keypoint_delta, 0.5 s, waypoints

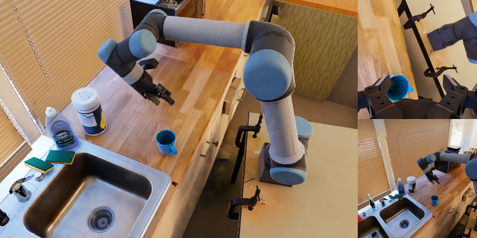R -52 762 741, 62 79 -7, 64 -55 -54, 85. Camera 1268, 0 75 66, 100 0 0

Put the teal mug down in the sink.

R413611460588426562511470487
